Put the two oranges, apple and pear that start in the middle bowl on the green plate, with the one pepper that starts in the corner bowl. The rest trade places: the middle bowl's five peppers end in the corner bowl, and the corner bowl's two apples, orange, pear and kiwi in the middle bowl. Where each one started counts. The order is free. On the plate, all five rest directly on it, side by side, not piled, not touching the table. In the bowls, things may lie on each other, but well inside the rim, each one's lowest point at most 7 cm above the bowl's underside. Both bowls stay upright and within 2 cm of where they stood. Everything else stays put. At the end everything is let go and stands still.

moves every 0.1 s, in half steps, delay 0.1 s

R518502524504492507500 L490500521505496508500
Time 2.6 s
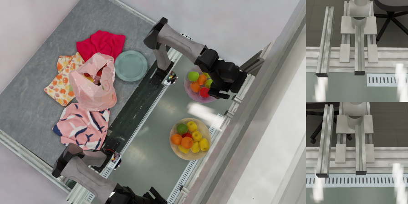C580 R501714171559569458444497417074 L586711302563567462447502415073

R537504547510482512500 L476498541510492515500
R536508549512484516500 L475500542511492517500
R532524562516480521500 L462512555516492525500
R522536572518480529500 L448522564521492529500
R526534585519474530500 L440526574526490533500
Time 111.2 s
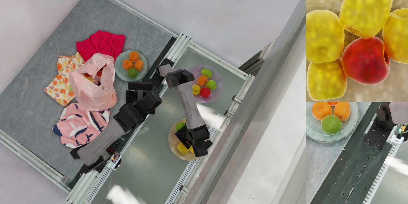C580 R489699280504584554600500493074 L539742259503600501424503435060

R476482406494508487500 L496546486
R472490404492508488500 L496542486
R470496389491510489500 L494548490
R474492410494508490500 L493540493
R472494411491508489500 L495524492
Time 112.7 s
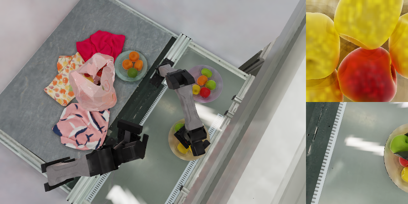C580 R486697234538586534590474466074 L539750258504600500424503435060

R505498407476520484500
R501500405475520487500 L496498500
R496504401472520489500 L497498502
R489508400472520494500 L497498502
R480512401472520497500 L497498502
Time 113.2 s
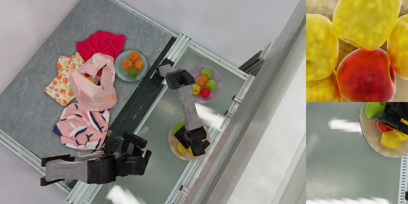C580 R487698218544588517583466456074 L540750258504600500424503435060

R476516402472520501500 L496498500
R476510425478512500500 L497498502
R470514431479510504500 L497496502
R462520429480510506500 L498496501
R454526420479514508500 L497496499
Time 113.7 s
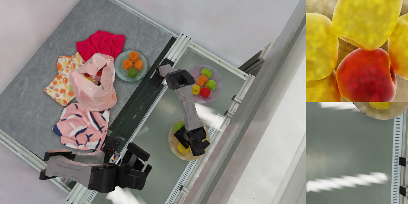C580 R484702202542591499578464449074 L539750258504600500424503435060

R459520436481512507500 L497496499
R455520441482510509500 L497496499
R452522443484508508500 L497496499
R444524438485512510500 L497496499
R452520450485508510500 L498496501
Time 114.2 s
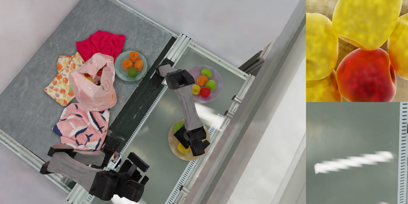C580 R476709188531594486574467441074 L539750258504600500424503435060

R459514462488504508500 L498496501
R465512470490502506500 L498494501
R464508473492504505500 L500494500
R467506481492502505500 L500494500
R471506485492500503500 L500494500
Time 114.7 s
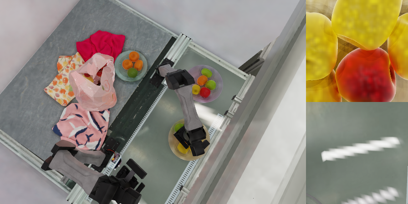C580 R470712182524595481573470439074 L539750258504600500424503435060

R473506487494500502500 L500494500
R473504487494500502500 L500494500
R476502489494500502500 L500494500
R482502497498500501500 L500494500
R485502507501498502500 L500494500
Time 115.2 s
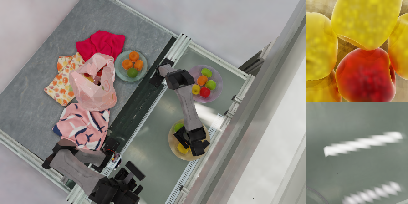C580 R468713180521596480573471438074 L539750258504600500424503435060

R487502506 L500494500
R487502506 L500494500
R487502506 L500496500
R487502506
R487502506
R487502506
